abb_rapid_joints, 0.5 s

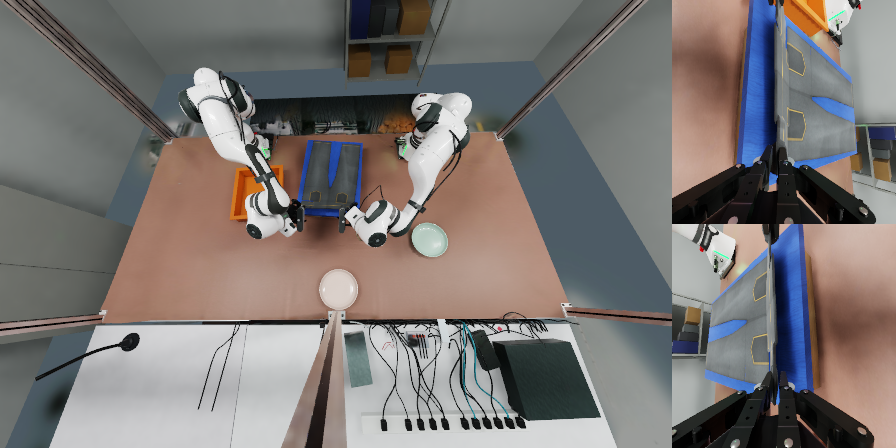R joints 27 34 -5 -98 38 98 -72, 438 -171 135, -60 36 -71, 74 -7 -67, 12. L joints -15 53 -27 -71 -14 92 56, 455 79 137, -67 -25 -70, -73 7 68, 12. Camera 869 25 1051, -34 -2 -94, 0 100 -2
T_ROB_R: MoveAbsJ [27.4,33.7,-4.8,-97.7,38.4,98.2,-72.2], vmax, fine, tool0;
T_ROB_R: g_MoveTo 12.3;
T_ROB_L: MoveAbsJ [-14.6,52.8,-26.7,-71.1,-13.7,92.3,55.5], vmax, fine, tool0;
T_ROB_L: g_MoveTo 11.8;

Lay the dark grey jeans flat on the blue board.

T_ROB_R: MoveAbsJ [27.3,33.4,-4.6,-97.7,38.4,97.8,-72.3], vmax, fine, tool0;
T_ROB_R: g_MoveTo 0.0;
T_ROB_L: MoveAbsJ [-14.3,52.8,-26.5,-71.1,-13.8,92.3,55.8], vmax, fine, tool0;
T_ROB_L: g_MoveTo 0.0;
